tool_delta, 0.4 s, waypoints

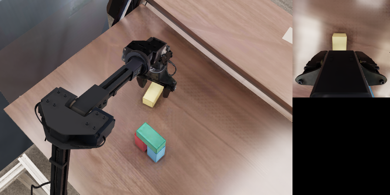R 20 776 423, 0 100 0, 89 -1 -45, 50. Camera 829, 0 89 45, 100 0 0

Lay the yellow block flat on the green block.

R503496530500500500501
